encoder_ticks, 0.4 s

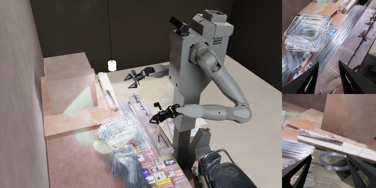R joints 30 -14 0 133 3 -35 0, 443 -249 140, 93 0 -37, 11 -96 27, 89. L joints -31 46 10 -130 6 30 35, 420 267 133, 63 -47 -62, -75 -60 -30, 49. Camera 976 1558 1318, -28 -78 -56, -94 34 0
2390,1886,2047,3561,2086,1654,2044,89,1696,2567,2158,572,2120,2392,2444,49

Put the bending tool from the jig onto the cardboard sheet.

2390,1886,2047,3561,2086,1654,2044,89,1715,2691,2165,630,2147,2308,2590,50
